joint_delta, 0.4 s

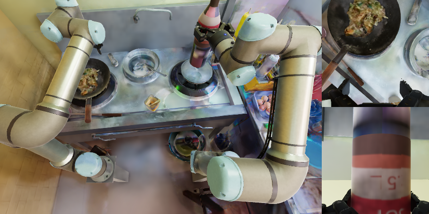R joints 86 -105 73 37 75 -181, 489 -201 589, 98 19 -10, -20 98 0, 85. L joints 76 -85 72 -77 -90 119, 536 367 343, 0 0 -100, 74 -68 0, 88. Camera -129 -2 1016, 46 -1 -89, -1 -100 0

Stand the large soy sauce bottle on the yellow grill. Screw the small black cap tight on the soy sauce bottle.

R476472482541496500460
